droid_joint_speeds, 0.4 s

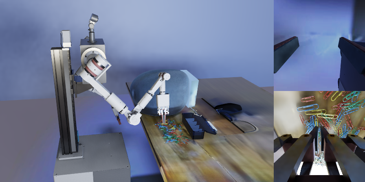R joints 135 -78 -103 -94 10 136 -84, 503 -345 41, 2 -19 -98, 100 4 1, 5. L joints -51 -81 103 -105 8 48 -20, 284 432 -336, 30 0 -95, 1 -100 0, 78. Torso joints 476. Base. Camera 27 -1959 873, 17 92 -34, 98 -18 0

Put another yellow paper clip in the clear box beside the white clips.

[-0.03, 0.01, -0.01, -0.02, 0.00, -0.01, -0.02, 0.95, 0.00, 0.00, 0.00, 0.00, 0.00, 0.00, 0.00, 0.00, 0.000, 0.000, 0.000, 0.000]
